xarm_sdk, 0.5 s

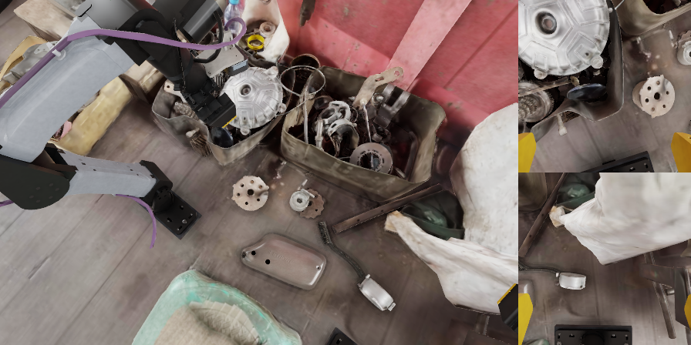R 197 -351 354, 48 1 -88, 0 -100 -1, 93. L 215 268 294, 33 -13 -94, -31 -95 2, 88. Camera -9 -28 772, 30 24 -92, 62 -78 0
right.set_servo_cartesian([196.6, -351.4, 353.7, -179.6, -28.6, -0.2])
right.set_gripper_position(850)
left.set_servo_cartesian([214.9, 267.9, 293.8, 178.7, -20.5, -17.4])
left.set_gripper_position(803)

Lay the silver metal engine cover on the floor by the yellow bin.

left.set_servo_cartesian([178.9, 226.1, 263.5, 177.0, -15.8, -23.6])
left.set_gripper_position(793)
